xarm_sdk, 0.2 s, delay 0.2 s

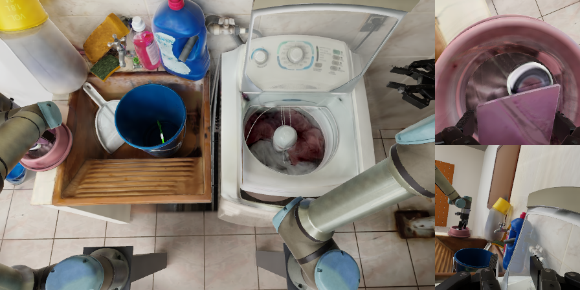R 496 -520 346, 31 95 -8, 94 -29 19, 40. L 464 602 40, -1 -1 -100, 38 92 -1, 88. Camera 73 -22 991, 34 -2 -94, -2 -100 1
right.set_servo_cartesian([495.7, -519.9, 345.8, 112.1, -78.2, 140.2])
right.set_gripper_position(386)
left.set_servo_cartesian([463.9, 601.6, 40.2, -179.5, -0.4, 157.5])
left.set_gripper_position(850)

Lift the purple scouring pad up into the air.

right.set_servo_cartesian([478.0, -394.0, 340.0, 113.1, -55.9, 152.8])
right.set_gripper_position(387)
left.set_servo_cartesian([464.4, 602.4, 40.5, -179.7, -0.2, 157.5])
left.set_gripper_position(437)
